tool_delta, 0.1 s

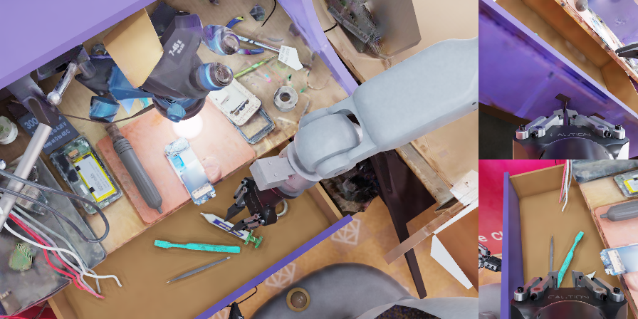R -17 1000 134, -51 81 -30, -37 11 92, 22. L -9 1102 -18, -8 46 89, 62 -67 40, 6. Camera 1025, 0 97 25, 100 0 0

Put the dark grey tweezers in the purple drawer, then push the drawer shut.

R500500500500500500501 L523500529500500500494
